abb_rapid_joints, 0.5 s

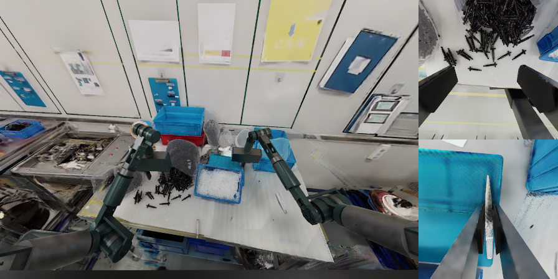R joints -50 94 76 -62 2 89 21, 682 -198 83, 24 -2 -97, -11 -99 -1, 9. L joints -117 -103 118 -99 -2 128 -29, 526 252 178, 1 0 -100, -5 -100 0, 80. Torso joints 280. Base. Camera 105 -2 755, 77 1 -63, 0 -100 -1
T_ROB_R: MoveAbsJ [-49.6,94.0,75.6,-62.1,1.8,88.8,20.8], vmax, fine, tool0;
T_ROB_R: g_MoveTo 8.7;
T_ROB_L: MoveAbsJ [-117.2,-102.9,117.7,-99.1,-2.1,128.4,-28.8], vmax, fine, tool0;
T_ROB_L: g_MoveTo 80.0;
Set_torso [280.0];
Set_base [0.0,0.0,0.0];

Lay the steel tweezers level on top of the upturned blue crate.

T_ROB_R: MoveAbsJ [-49.1,94.0,75.6,-63.1,1.8,90.8,20.8], vmax, fine, tool0;
T_ROB_R: g_MoveTo 0.0;
